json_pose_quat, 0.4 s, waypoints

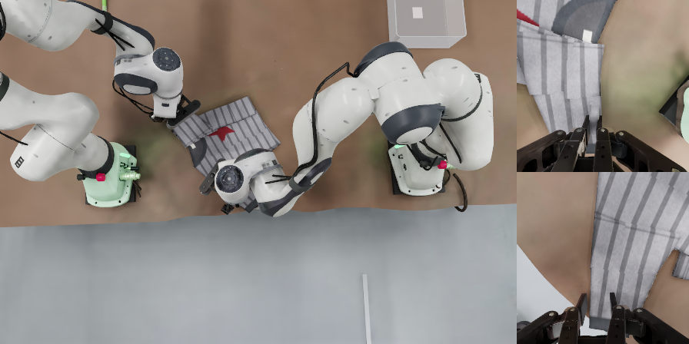R -138 86 31, -2 0 -100, 81 -58 -2, 35. L 145 318 54, -12 23 -97, -64 72 25, 12. Camera -287 13 1303, 18 0 -98, -4 -100 -1
{"right": {"position": [-0.138, 0.086, 0.031], "rotation": [0.005, -0.889, -0.458, 0.007], "gripper": 0.035}, "left": {"position": [0.145, 0.318, 0.054], "rotation": [0.017, 0.348, -0.928, -0.131], "gripper": 0.012}}

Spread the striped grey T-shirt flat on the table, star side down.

{"right": {"position": [-0.139, 0.097, 0.014], "rotation": [0.002, -0.893, -0.451, 0.002], "gripper": 0.034}, "left": {"rotation": [0.015, 0.346, -0.929, -0.129], "gripper": 0.000}}
